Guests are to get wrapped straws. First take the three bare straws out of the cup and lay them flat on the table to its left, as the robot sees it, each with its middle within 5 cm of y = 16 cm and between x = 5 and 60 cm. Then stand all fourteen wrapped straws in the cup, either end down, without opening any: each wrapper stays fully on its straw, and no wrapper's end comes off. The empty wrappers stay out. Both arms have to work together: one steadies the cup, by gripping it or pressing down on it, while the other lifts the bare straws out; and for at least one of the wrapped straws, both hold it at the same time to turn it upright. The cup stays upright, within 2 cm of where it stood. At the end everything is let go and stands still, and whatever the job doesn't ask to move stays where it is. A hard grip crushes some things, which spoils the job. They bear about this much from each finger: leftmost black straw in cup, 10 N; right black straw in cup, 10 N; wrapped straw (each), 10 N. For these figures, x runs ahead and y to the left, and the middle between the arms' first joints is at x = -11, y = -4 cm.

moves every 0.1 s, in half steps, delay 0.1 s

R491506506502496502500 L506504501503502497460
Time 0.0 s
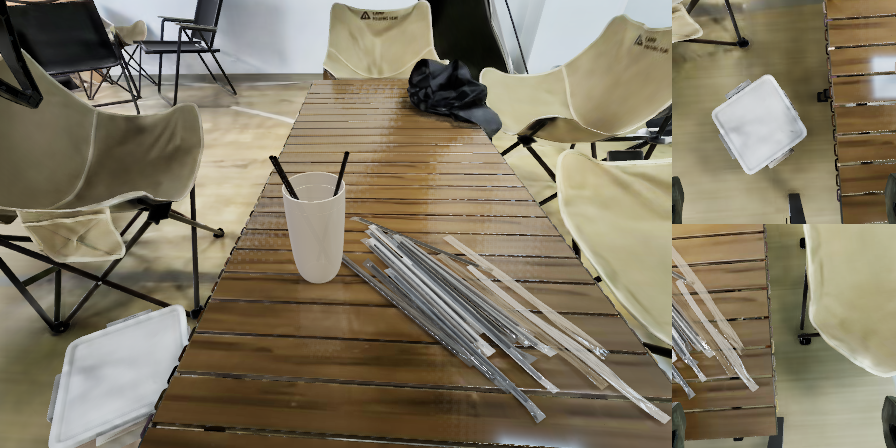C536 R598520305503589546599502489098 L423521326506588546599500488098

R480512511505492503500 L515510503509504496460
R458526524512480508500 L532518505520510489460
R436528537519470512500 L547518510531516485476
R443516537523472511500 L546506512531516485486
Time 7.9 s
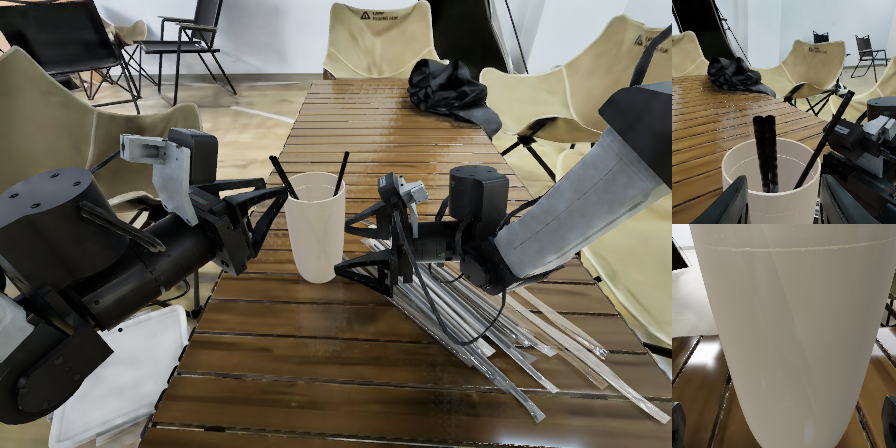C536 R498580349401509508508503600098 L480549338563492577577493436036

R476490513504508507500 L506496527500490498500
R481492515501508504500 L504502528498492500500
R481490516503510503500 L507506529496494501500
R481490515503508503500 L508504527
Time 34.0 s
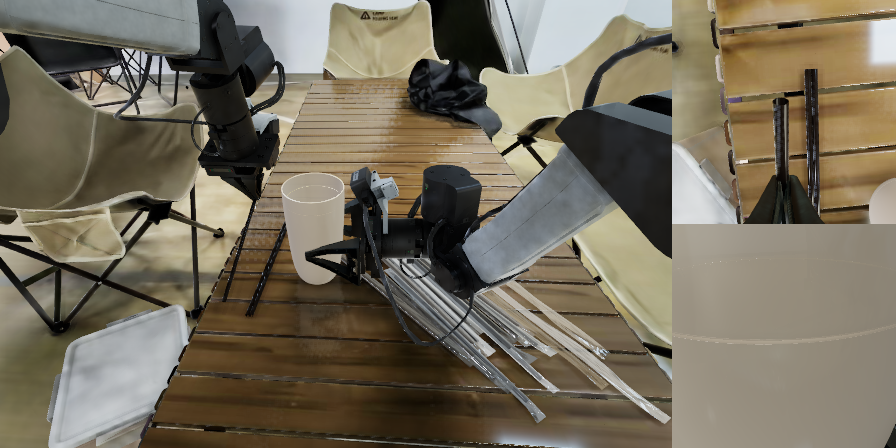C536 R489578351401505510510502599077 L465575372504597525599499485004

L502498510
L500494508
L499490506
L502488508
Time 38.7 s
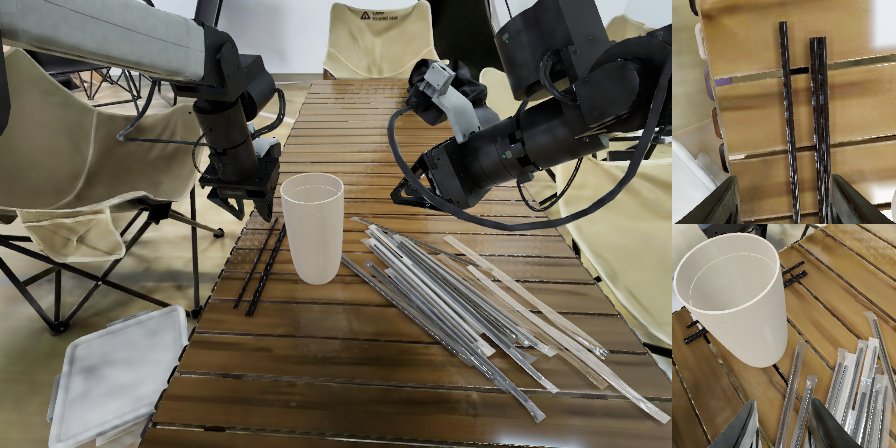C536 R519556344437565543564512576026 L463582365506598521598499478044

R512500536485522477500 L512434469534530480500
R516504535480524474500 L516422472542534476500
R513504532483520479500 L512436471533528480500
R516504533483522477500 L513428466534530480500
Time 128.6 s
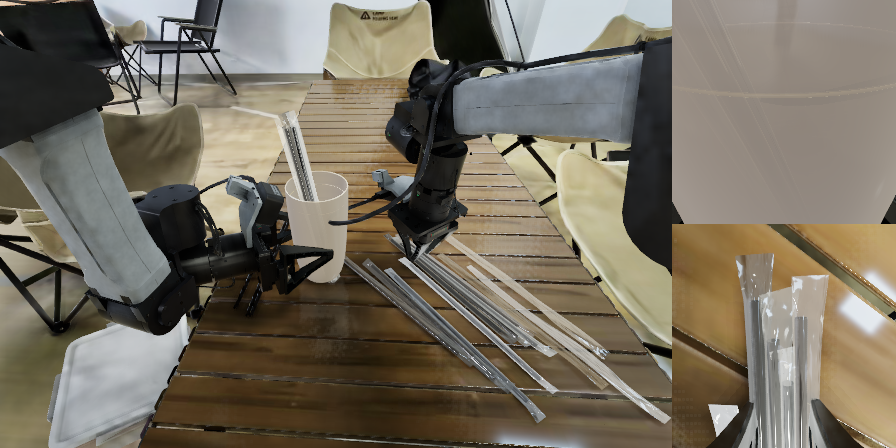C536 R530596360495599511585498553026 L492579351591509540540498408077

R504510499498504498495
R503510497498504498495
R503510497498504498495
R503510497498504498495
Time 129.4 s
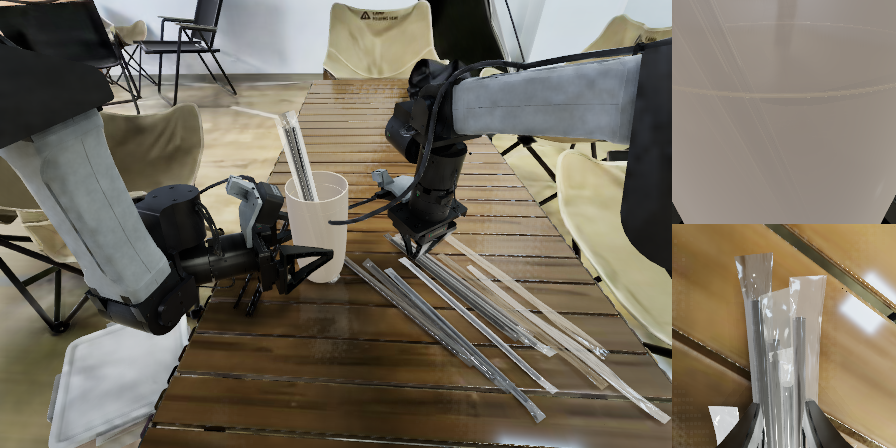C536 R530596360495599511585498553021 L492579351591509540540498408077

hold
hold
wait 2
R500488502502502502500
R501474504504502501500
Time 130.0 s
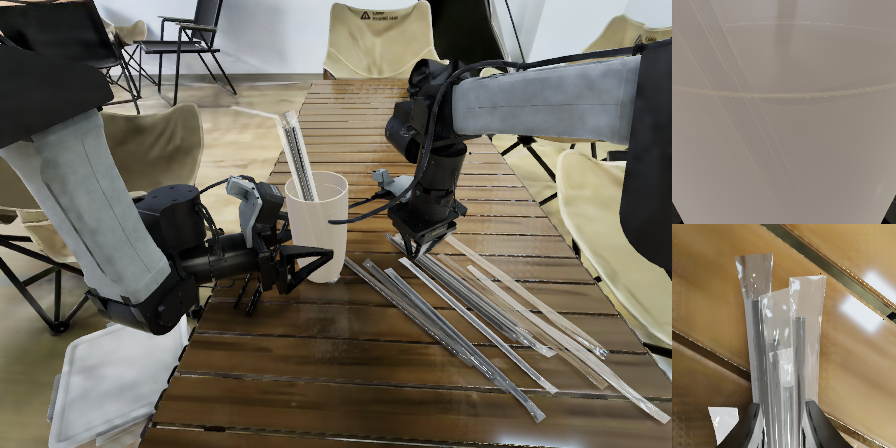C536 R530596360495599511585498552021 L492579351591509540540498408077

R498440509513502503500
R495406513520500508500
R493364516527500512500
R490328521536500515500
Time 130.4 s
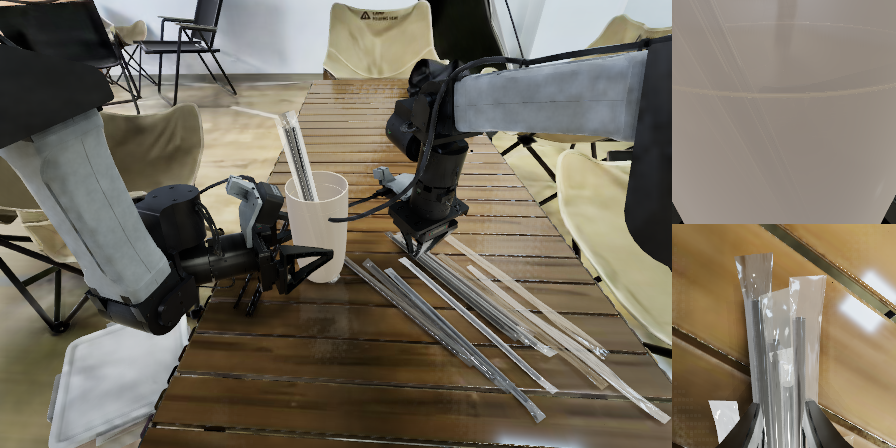C536 R530593360495599513586498551021 L492579351591509540540498408077

R490356519532500513500
R480358511530498516500
R470362503529496518500
R452346498532494524500
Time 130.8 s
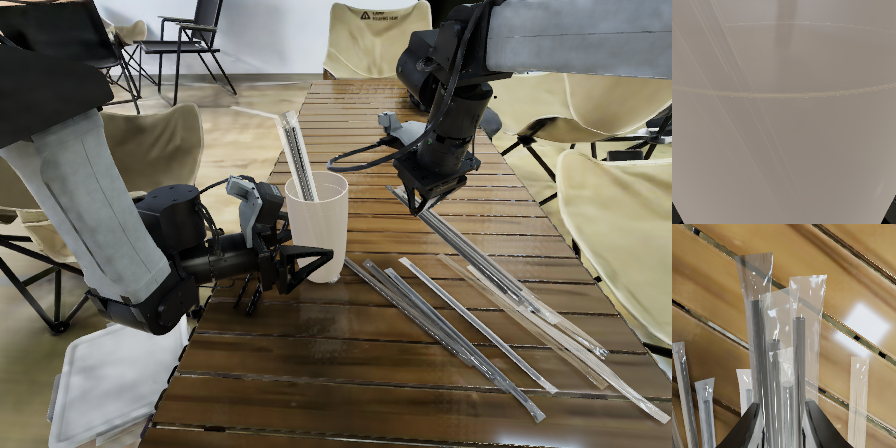C536 R529574362490596526586496551021 L492579351591509540540498408077

R439320495535494529500
R441348495530494526500
R436344490533492528500
R437348483531492530500
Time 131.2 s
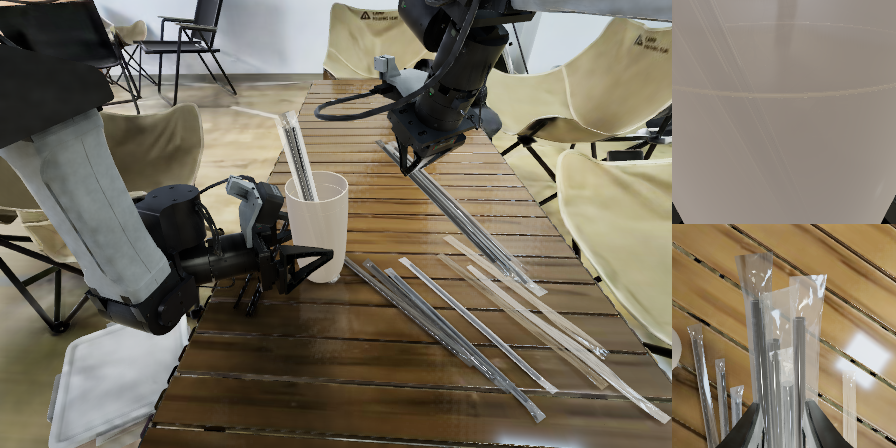C536 R524556363482591538586496551021 L492579351591509540540498408077

R433334486540492534500
R447356491536492531500
R445344494542492534500
R448354497547492537500
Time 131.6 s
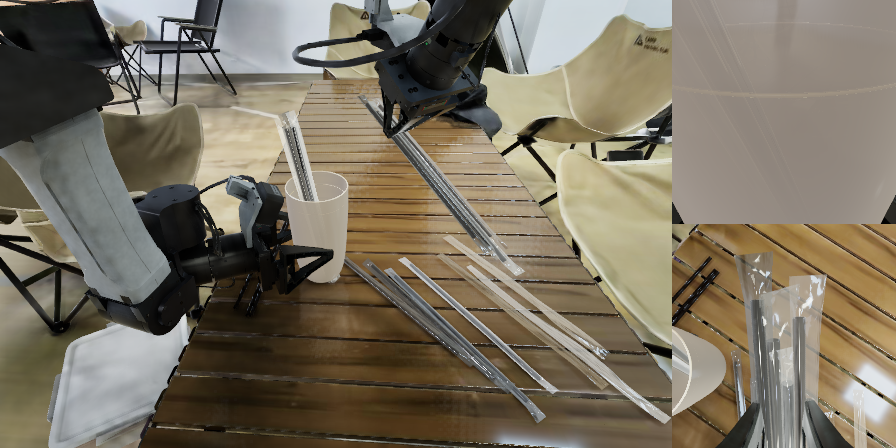C536 R517540361472583548585498553021 L492579351591509540540498408077

R444360496551494538500
R442356497556492541500
R439340503561492544500
R454362506551494536500
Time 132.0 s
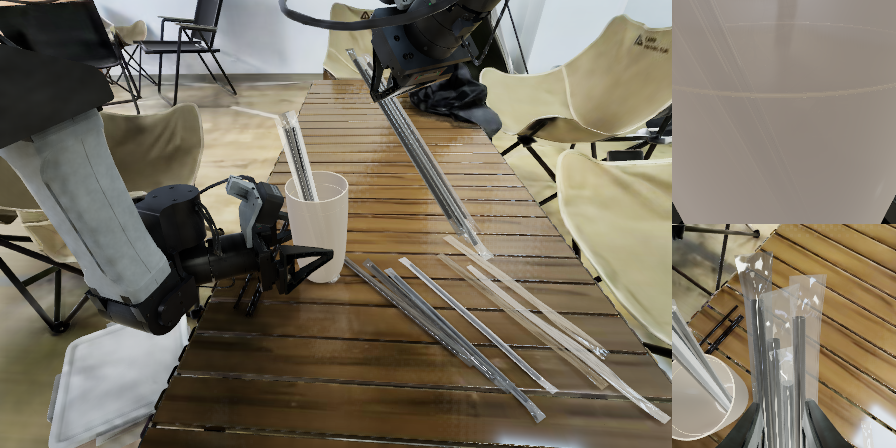C536 R512529360462570560584500554021 L492579351591509540540498408077

R456358506553494537500
R455358502554494539500
R452350494558494540500
R451332492565494543500
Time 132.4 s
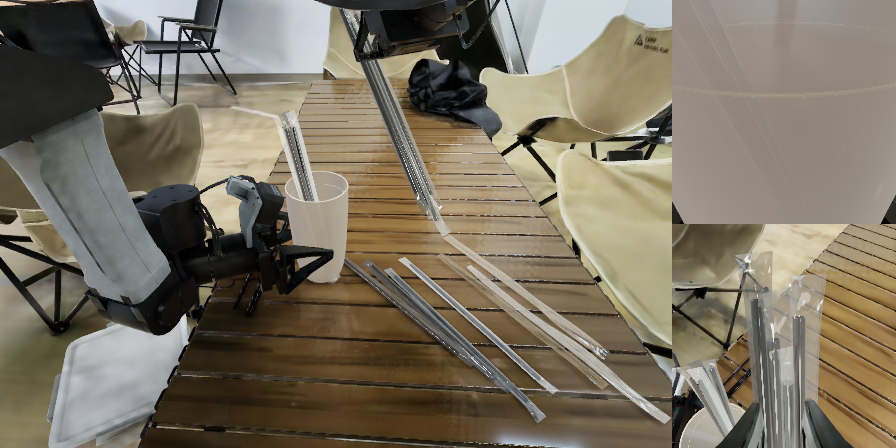C536 R507518361453553571584500555021 L492579351591509540540498408077

R463350492555494537500
R467346491555496537500
R469342490558498538500
R466334485561496542500
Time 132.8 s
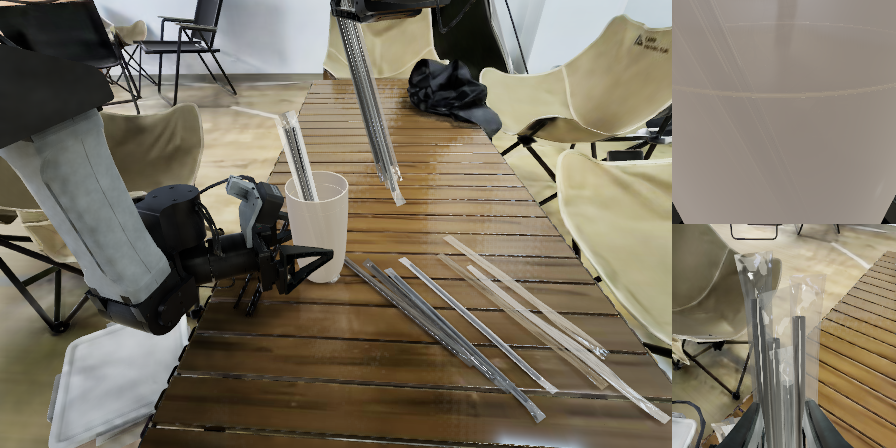C536 R501506362446532578582500557021 L492579351591509540540498408077

R475356481551496534500
R479346478553498537500
R485352479551498536500
R482354475551498536500
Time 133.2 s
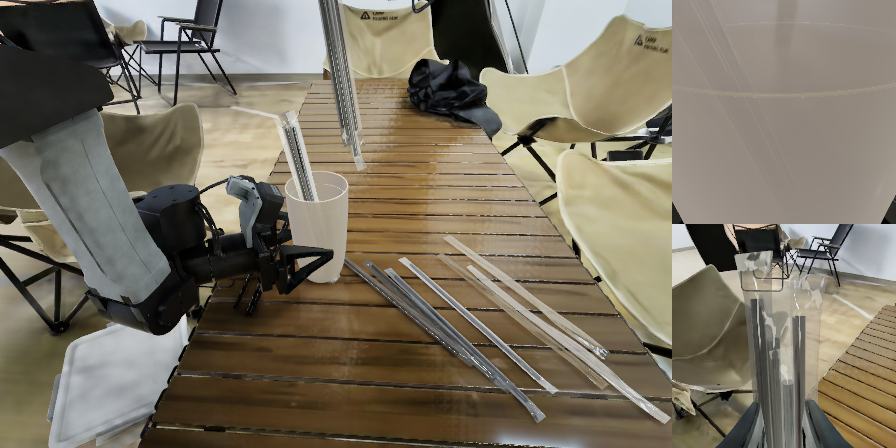C536 R496495362442511581581500558021 L492579351591509540540498408077

R474410477534496523500
R471462478517496511500
R470500484505496503500
R477508489
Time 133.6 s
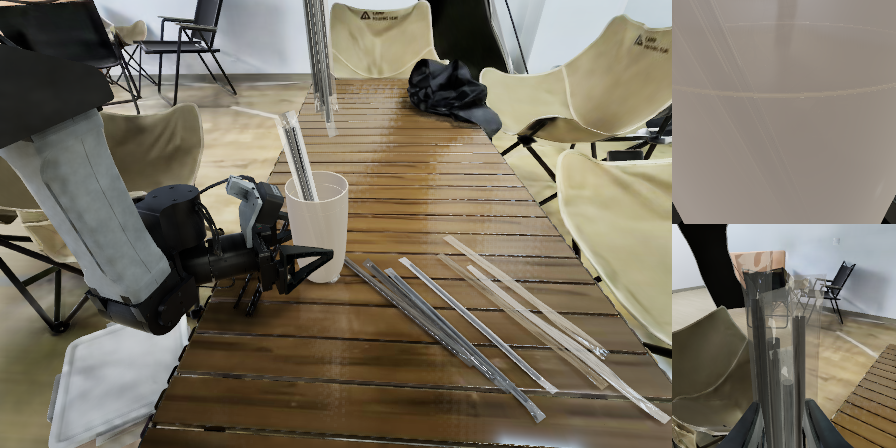C536 R492486360441497580580500559021 L492579351591509540540498408077

R478520495500496498500
R480522494498498498500
R478520493497496497500
R477518491
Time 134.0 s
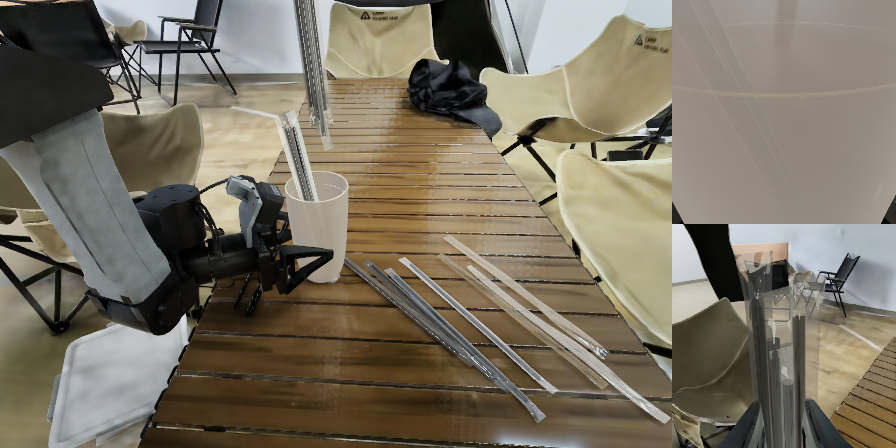C536 R490490360440500580580500560021 L492579351591509540540498408077

R480516492497496497500
R482514492
R484512491498496498500
R484508491
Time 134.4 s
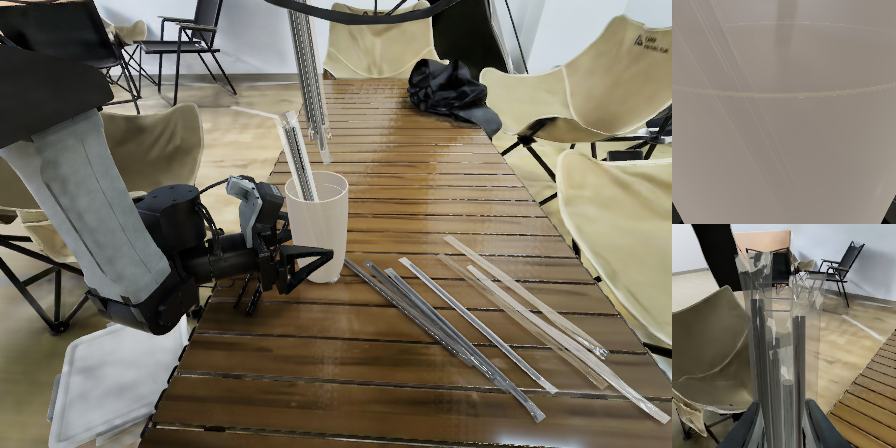C536 R488494360439505579579500561021 L492579351591509540540498408077

R484508491500496498500
R484506491
R486502491
R488496490
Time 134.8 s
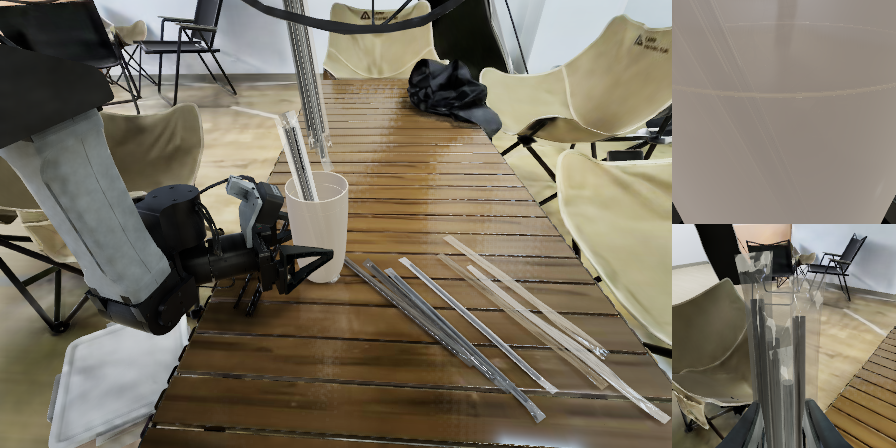C536 R487497360439507579579500561021 L492579351591509540540498408077

R490490490
R490490492
R490490492
R490490490
R490490490
R490490492
R490488490
R490490492
R490490492
R488488490
R488490490
R490502490
R492518490
R495544487505498503500
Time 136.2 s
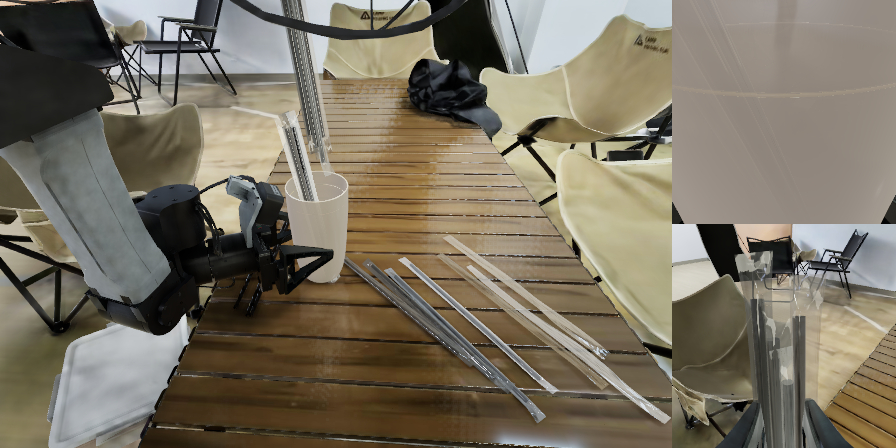C536 R487499360439509579579500561021 L492579351591509540540498408077

R498548482508498507500
R500528480512498510500
R501506477520498514500
R503488477524498517500
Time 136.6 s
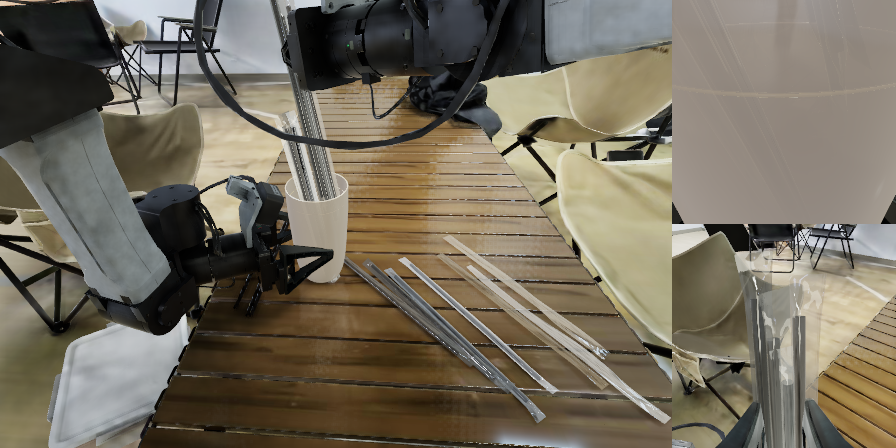C536 R487520360440519577579500561021 L492579351591509540540498408077

R503488475525498519500
R503490477525498519500
R501490477525498519500
R500486482524498517500
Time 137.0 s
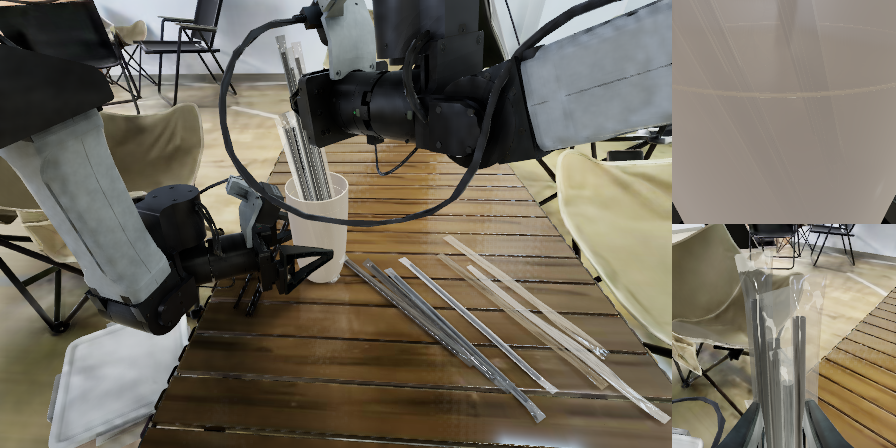C536 R489532358440518578579500561021 L492579351591509540540498408077

R497498484522498516500
R495512489520498514500
R492526492517498513500
R490534494515498511500
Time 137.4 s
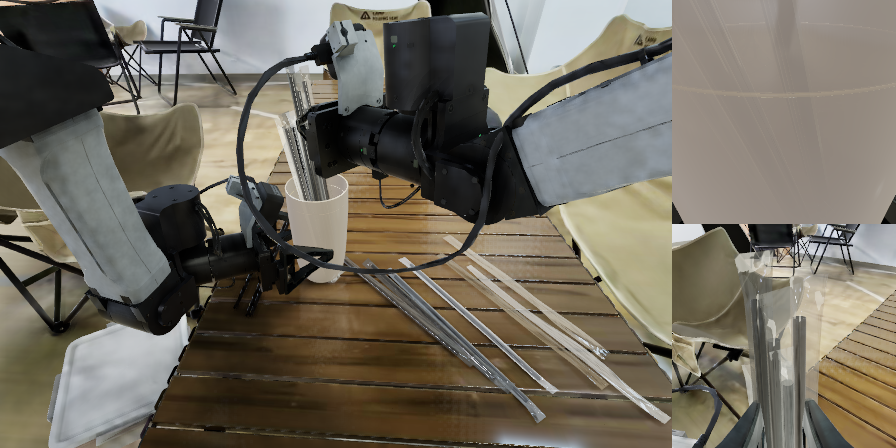C536 R490539356439513578579500561021 L492579351591509540540498408077

R489526496514498509500
R489524496514498509500
R490528494509498504500 L502496500
R492532493 L502496500
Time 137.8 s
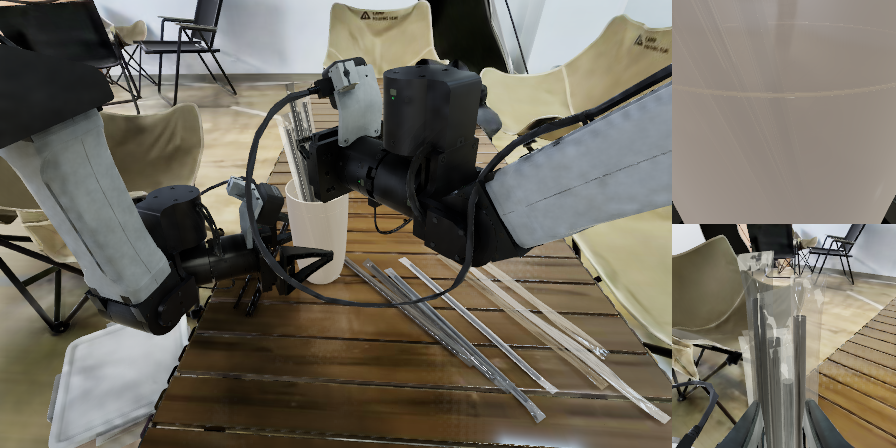C536 R489544357439506579579500562021 L492579351591509540540497408077

R496532491 L502496500
R496532491 L500496500
R496532491497498497514 L500496500
R496532491495498495511 L500496500
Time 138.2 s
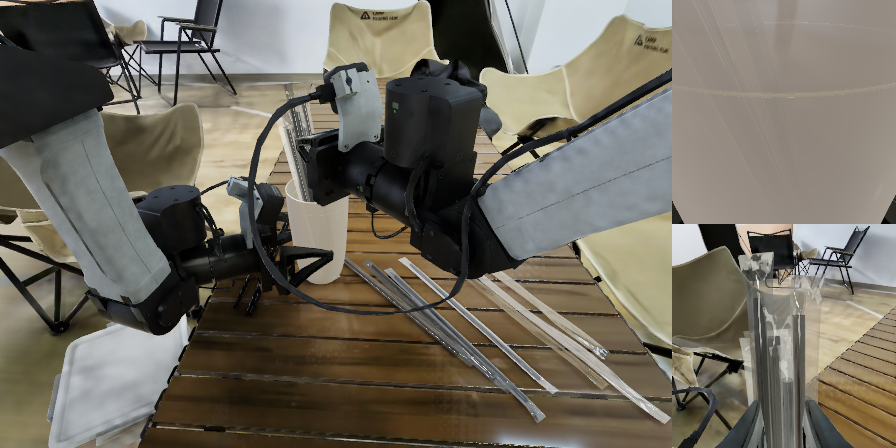C536 R489544357438503579579500562024 L492579351591509540540497408077

R494526491497498497505
R494504493
R494490493
R494490493
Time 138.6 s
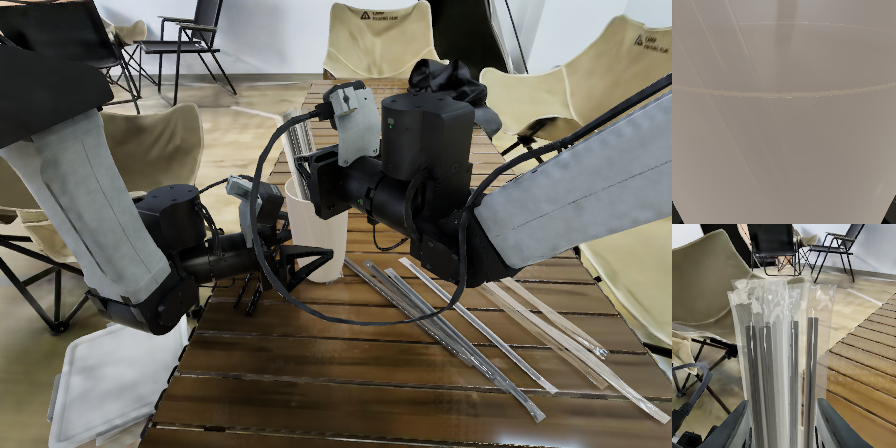C536 R489549357439508579579500562032 L492579351591508540540498408077

R494490493
R494490493
R504482481
R512476471
R526456451505498503500
R537436436507498503500
R544418429509498504500
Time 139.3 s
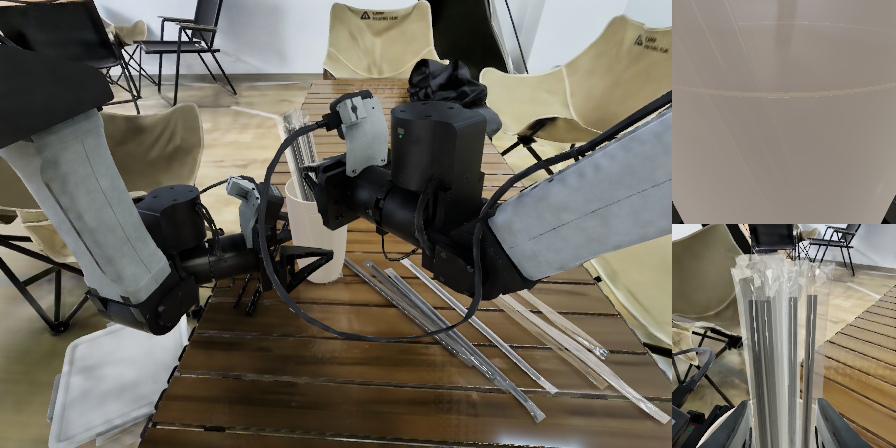C536 R492551353439511578579500562032 L492579351591509540540498408077

R545410426505498503540
R543416427499498496540
R534438439495498495540
R517472457482500485525
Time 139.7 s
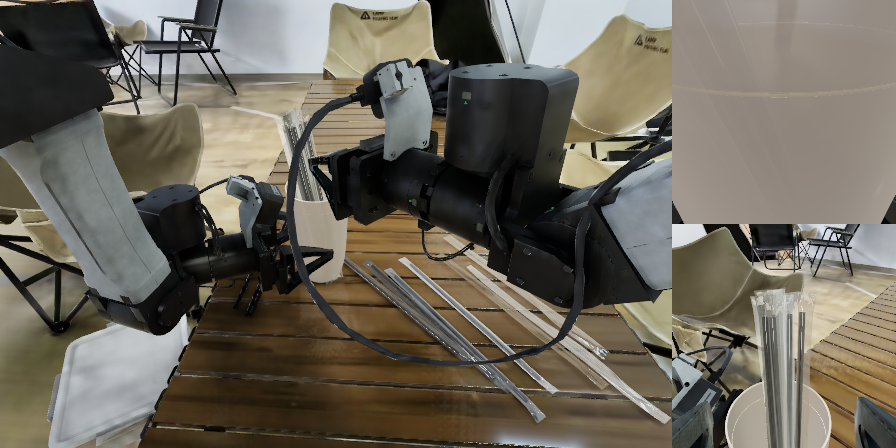C536 R500541342439511578579500562076 L492579351591508540540498408077

R504506470470500476515
R497524478460500468500
R496512482460500466500
R500502482460500468500
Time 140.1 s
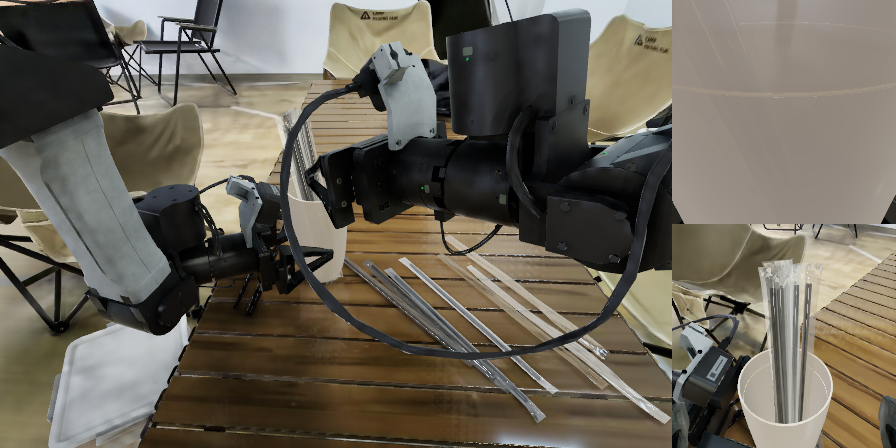C536 R501543339441531575579500562095 L492579351591508540540498408077

R503504477460500466500
R509516477455502465500
R514532479453502463500
R539548489451504462500
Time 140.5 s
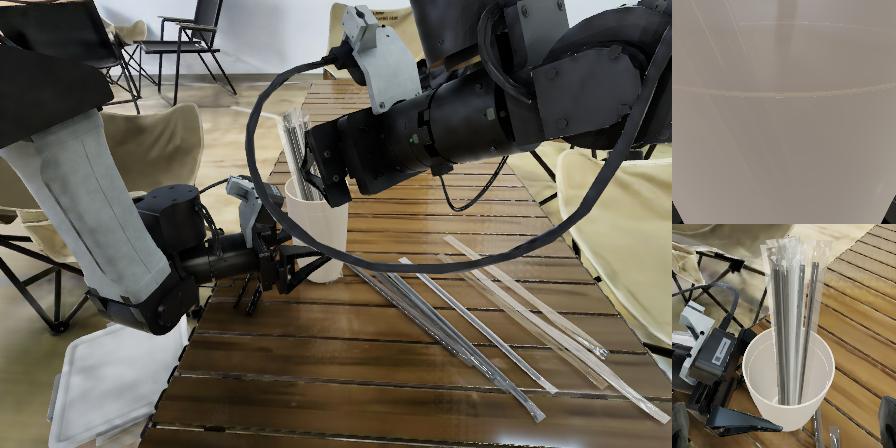C536 R500541338448552567579500562095 L492579351591508540540498408077

R565554498450506460500
R584544508458508466500
R596532518467508472500
R594526516472506475500
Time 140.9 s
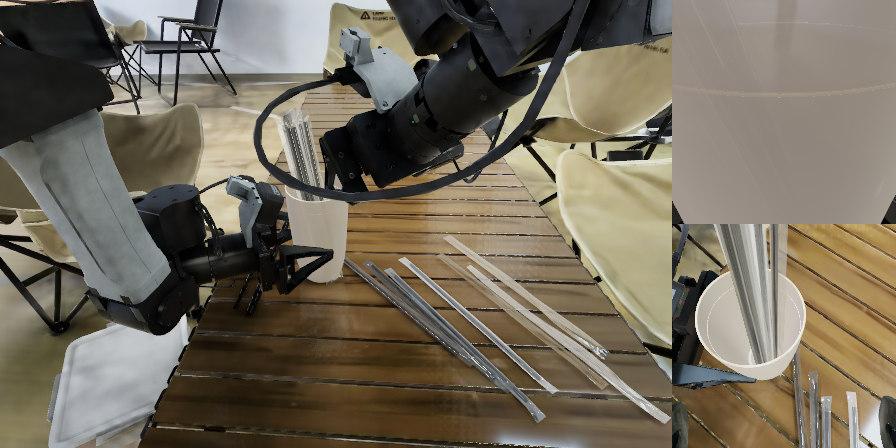C536 R508548341463574556582499557095 L492579351591508540540498408077

R563514508480500484500
R556512512485498487500
R559510516485498489500
R570512528485500487500
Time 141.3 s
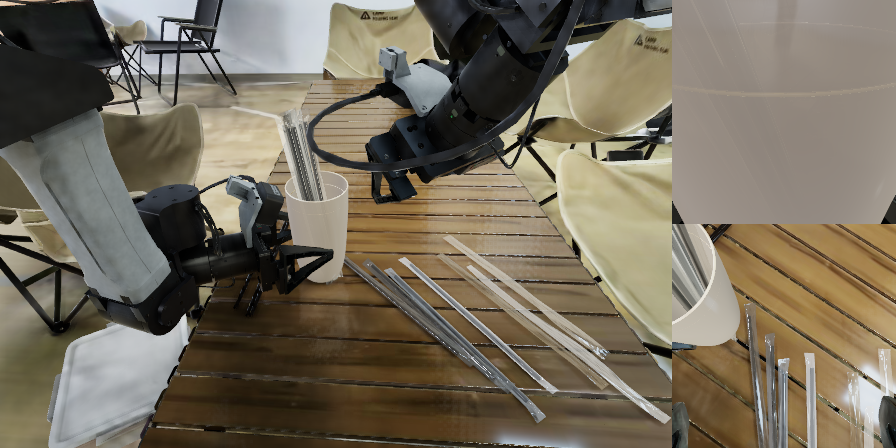C536 R521553344473584548585497553095 L492579351591508540540498408077

R557506524490500490500
R536528513485494489500
R517550502481490488500
R509570504477490487500
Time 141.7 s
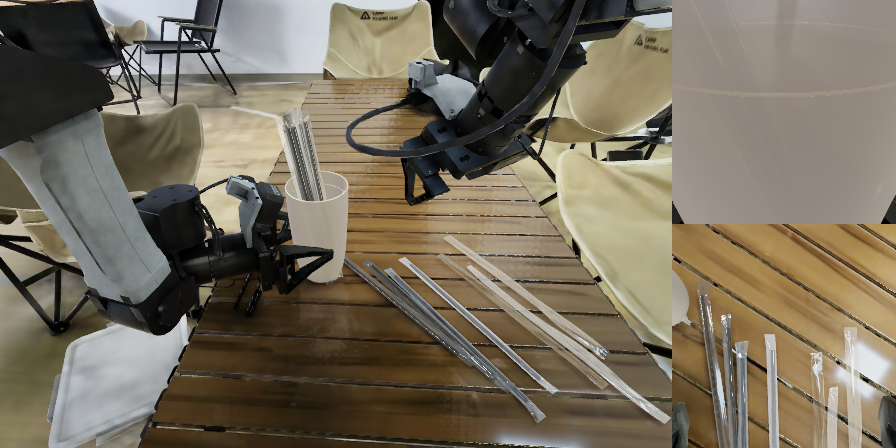C536 R531558348481589542586495551095 L492579351591508540540498408077

R495578495475488489500
R486574491478488493500
R477560489483488496500
R474540492489490498500
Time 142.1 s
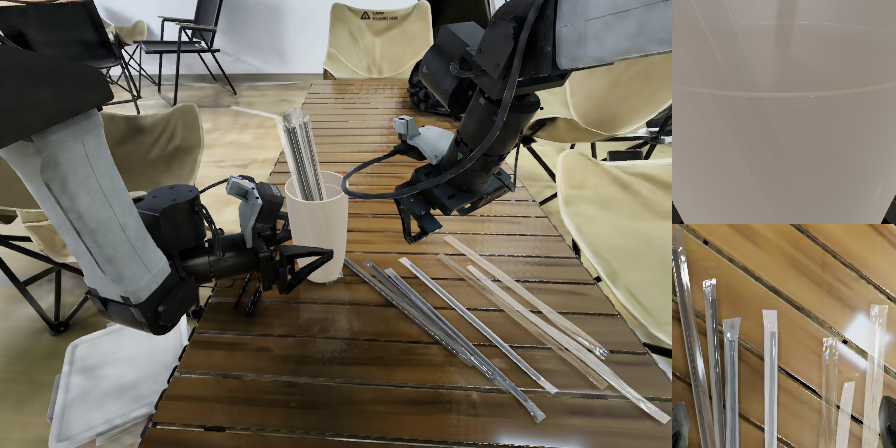C536 R532573347487595528584496554095 L492579351591508540540498408077

R469530490492490500500
R467520489494490499500
R469516490494490501500
R474514492494490501500
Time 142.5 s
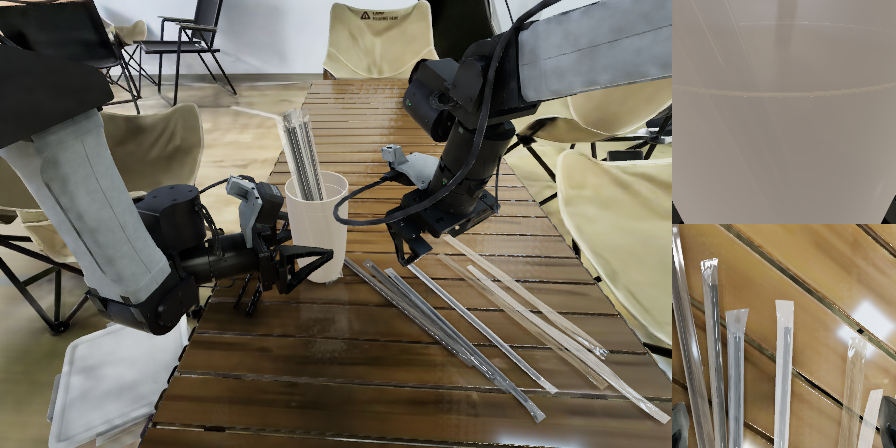C536 R529580346489597522583497556095 L492579351591508540540498408077

R478510493496492501500
R480508494496492501500
R480502494497492503500
R480502494497492503500
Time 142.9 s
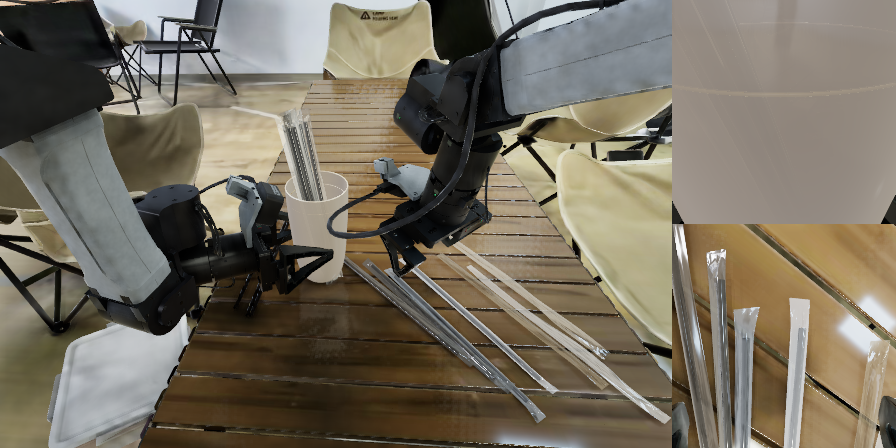C536 R528584345489598519582497558095 L492579351591508540540498408077

R480502494497492503500
R478504493497492503500
R478502493497492503500
R482498494498492502500
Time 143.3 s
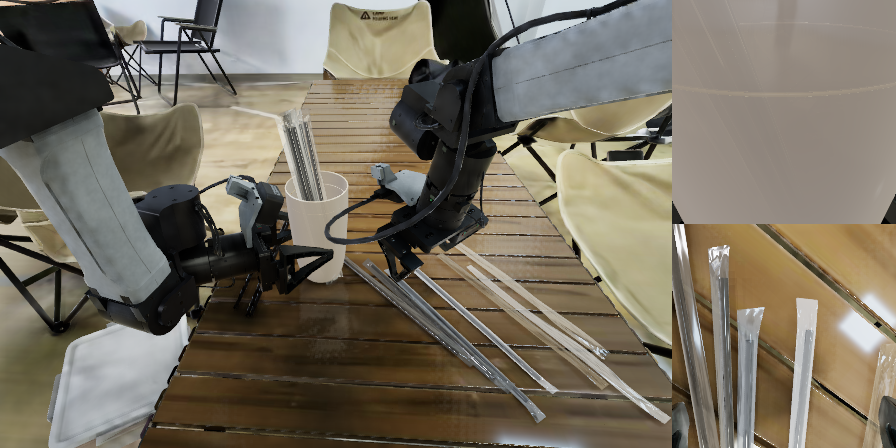C536 R527586344490598518581498558095 L492579351591508540540498408077

R485494495498494502500
R485490497499494504500
R485490497499494504500
R485490497499494504500
R485490497498494502500
R485492497498494502500
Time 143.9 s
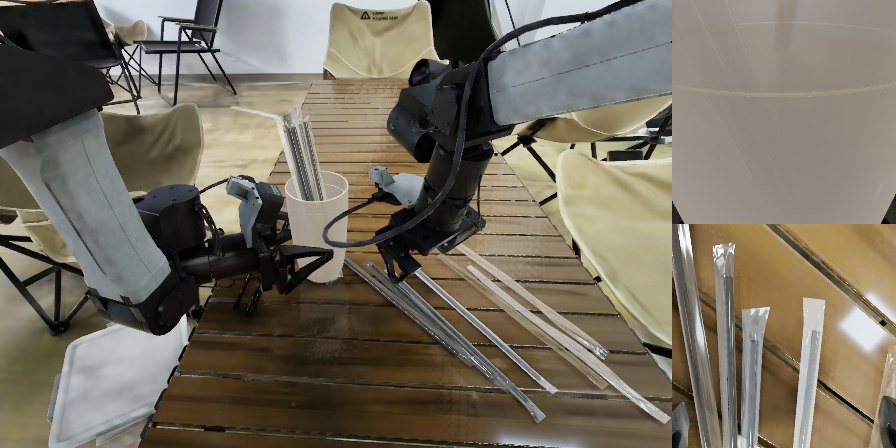C536 R526586344490598517581498559095 L492579351591508540540498408077

R489492496
R490498494
R492498493
R493498495
R493498495
R493498495
R493498495
R493498495
R493498495
R493498495
R493498495
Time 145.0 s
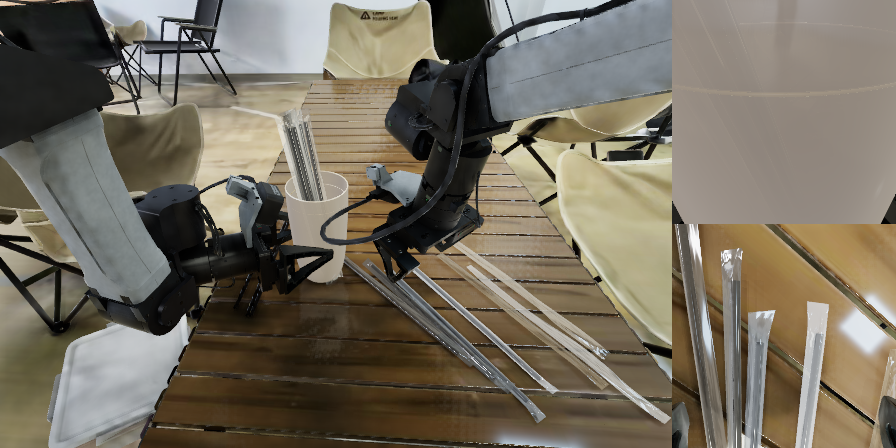C536 R526585344489598517580498560095 L492579351591508540540498408077

R493498497
R496498499
hold
hold
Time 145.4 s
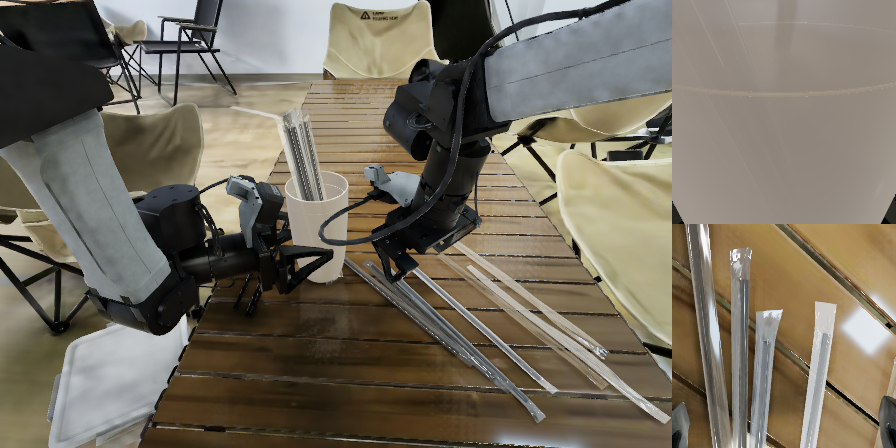C536 R525585344488598517579499561095 L492579351591508540540498408077

hold
R498504498
R497508497498500500500
R496522491492498502500
R495536487488498503500
R497544486486498501500
R501546487487500499500
R504538489489500496500
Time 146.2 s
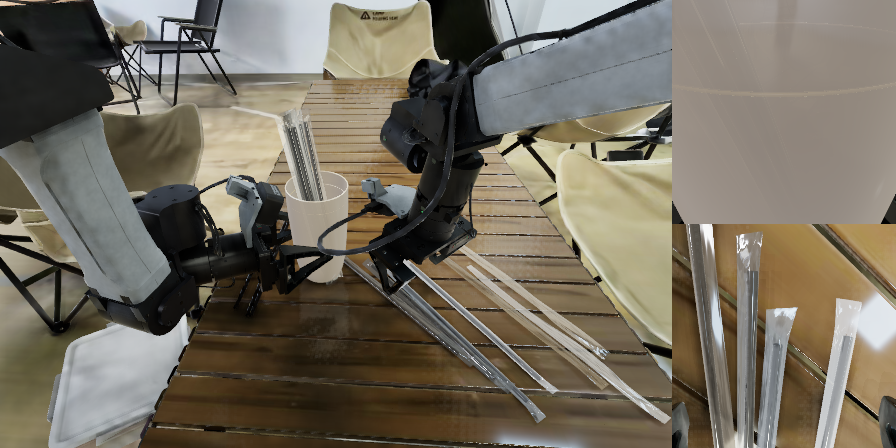C536 R524591342488599511579503561095 L492579351591508540540498408077

R504532491491500496500
R505522493495500497500
R503514495
R503510495
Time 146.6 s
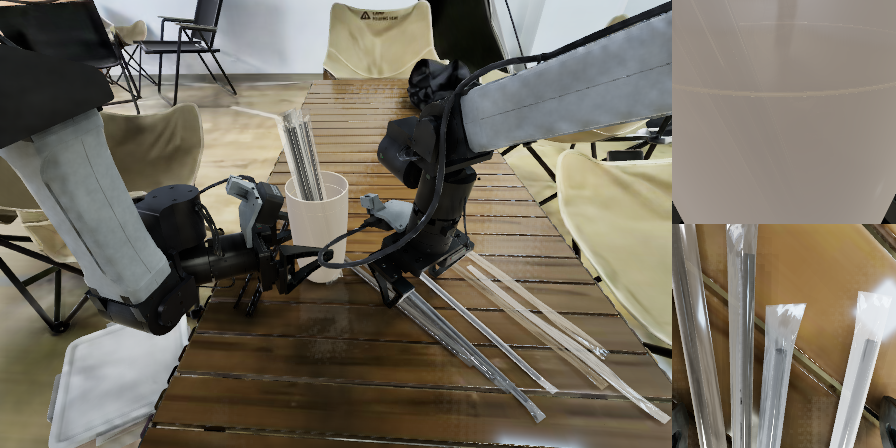C536 R524595341489599507579504561095 L492579351591508540540498408077

R503510495
R503510495498500498460
R503510495498500498460
R503510495498500498461
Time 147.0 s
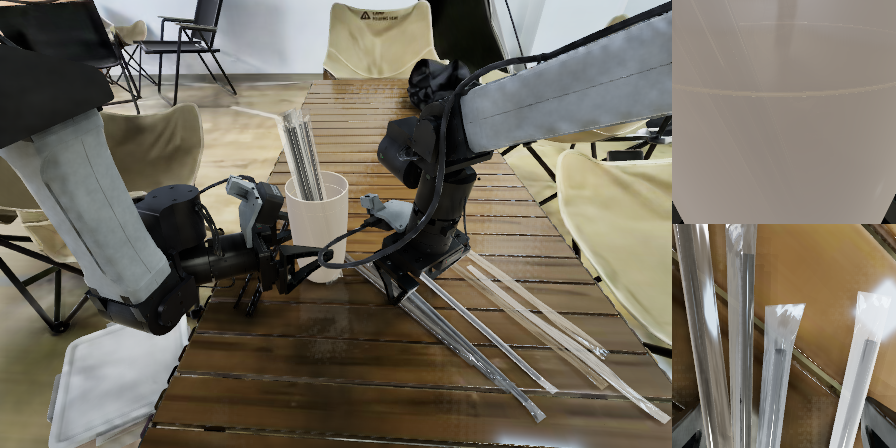C536 R524595341490599507579504561067 L492579351591508540540498408077

R503510495496500501481
R503510495496500501490
R501510494
R503510493
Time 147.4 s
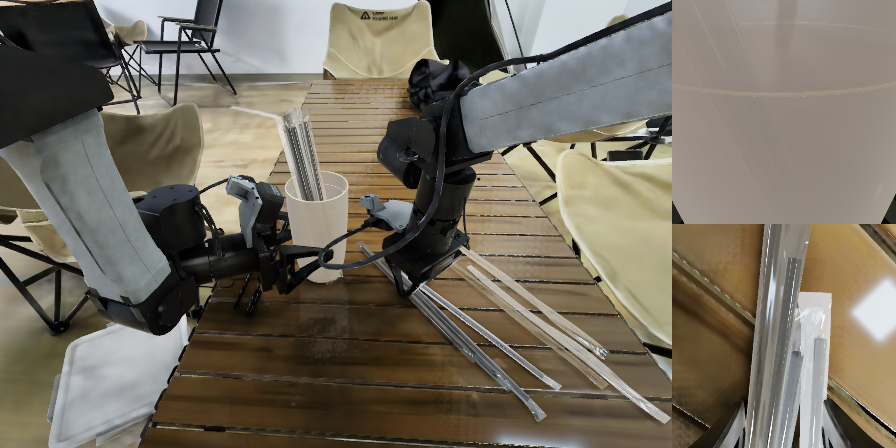C536 R525595341490599507579503562038 L492579351591508540540498408077

R503510493
R503510493
R503510493
R505508497496502501500
R510506500
R511486504503504503500
R510468508505504505500
R503440522514506509495
R496414536521508512495
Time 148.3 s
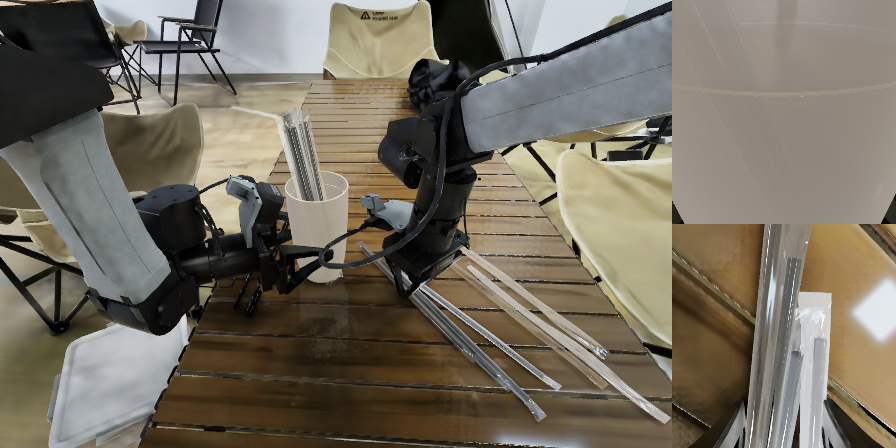C536 R525595341489599507579504562037 L492579351591508540540498408077

R482408559525512513500
R468408585530518514500
R468420587527520512500
R471450580520522508500
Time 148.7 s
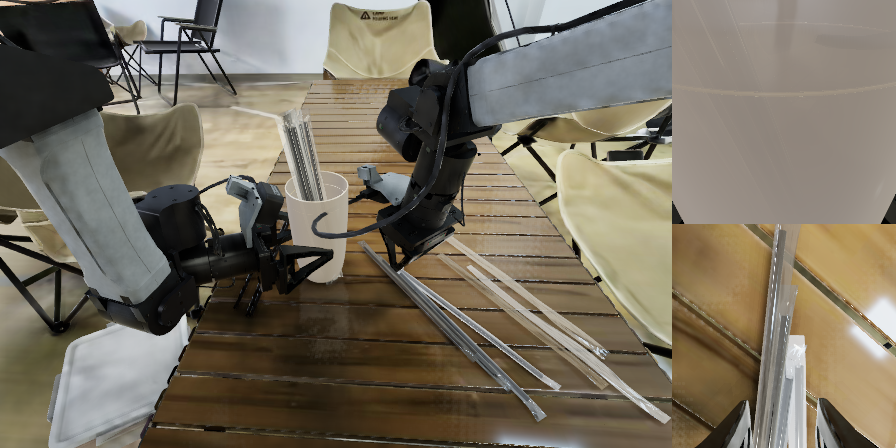C536 R521585349483597518580503559034 L492579351591508540540498408077

R480486566511522502500
R484496559506522501500
R488492548506518501500
R490488537508516498500
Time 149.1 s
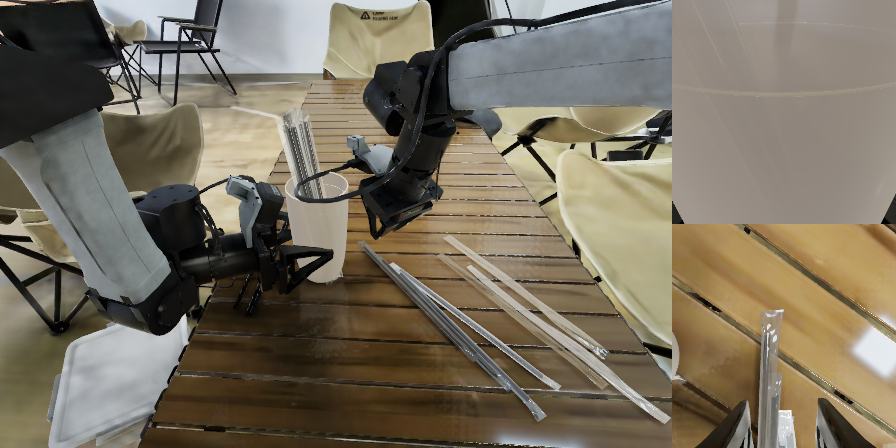C536 R515583361480595525585504553034 L492579351591508540540498408077

R490492531507514496500
R492498526505512497500
R493504522503510497500
R498502517503510495500
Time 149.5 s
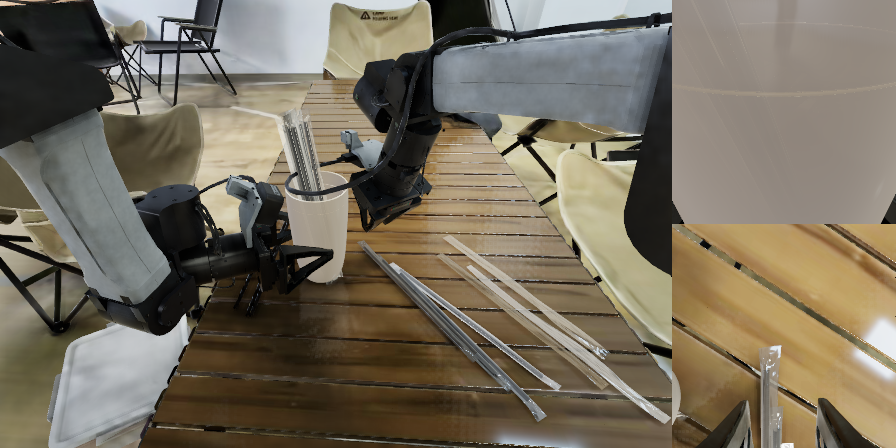C536 R513584365481594527586503550034 L492579351591508540540498408077

R500498516503510495500
R501496512503508495500
R502500508503508495500
R505502503501506496500
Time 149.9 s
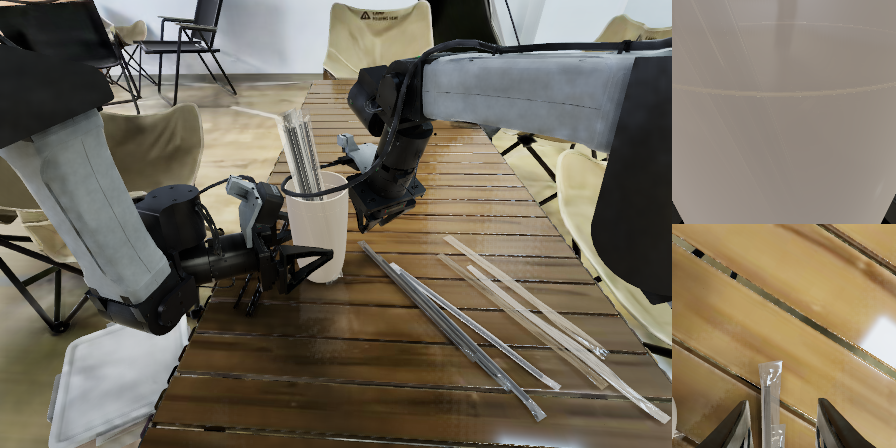C536 R511585366481595527587503549034 L492579351591508540540498408077

R505500503503506495500
R505498505503506495500
R503496505503506497500
R503496505503506497500
